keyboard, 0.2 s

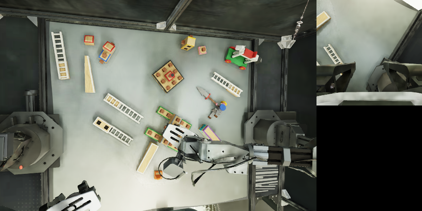R 219 616 -121, 0 100 1, 87 1 -50, 31. L -104 516 -243, 1 100 -4, -89 -1 -45, 53. Camera 711, 24 97 -4, 97 -24 0

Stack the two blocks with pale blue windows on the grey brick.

R> a1 f4 x31
